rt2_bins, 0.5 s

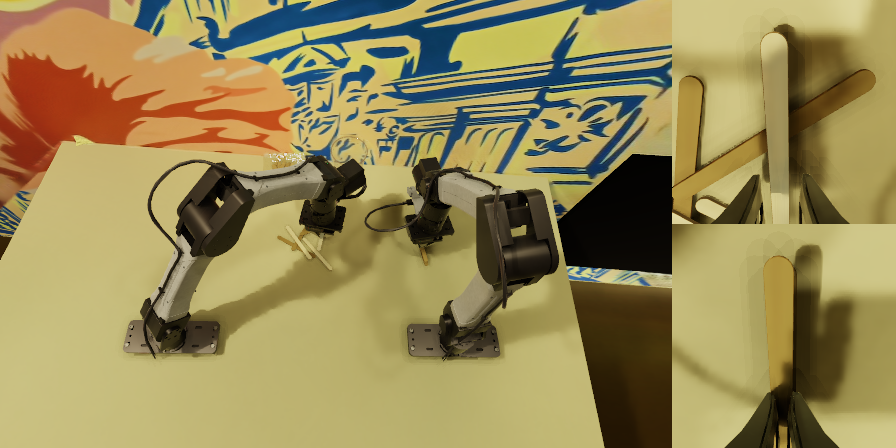R 239 -263 28, -6 -1 -100, 18 -98 0, 9. L 267 -13 22, 0 2 -100, -18 -98 -2, 20. Camera -192 -32 925, 47 -2 -88, 1 -100 2

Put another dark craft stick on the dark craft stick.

0 128 128 128 128 127 127 239 127 129 127 129 129 128 199
